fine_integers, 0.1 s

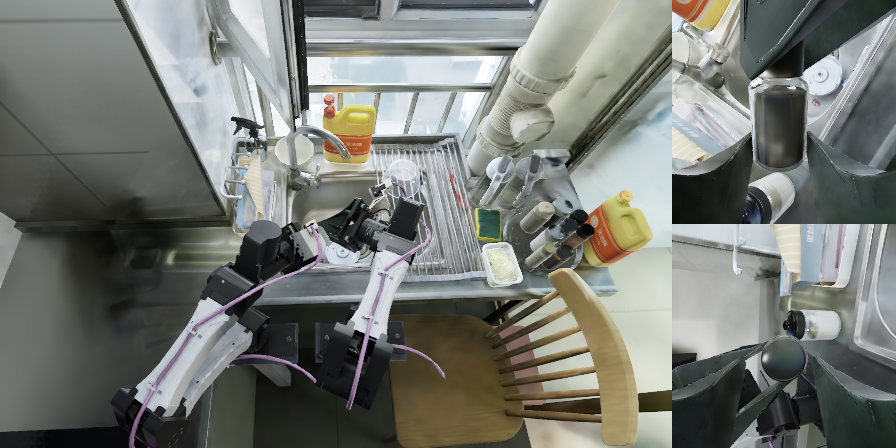R 212 -48 196, 56 78 -26, 9 -37 -92, 60. L 191 13 168, 65 -57 -51, -76 -50 -42, 44. Camera -193 -47 962, 48 -3 -88, -3 -100 2
21181,-4791,19577,-18566,3089,-6378,5957,19117,1305,16828,21608,-15198,15003,4439

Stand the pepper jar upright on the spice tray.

21588,-5123,19164,-18817,3357,-6464,6018,19107,1321,16804,21601,-15205,14993,0
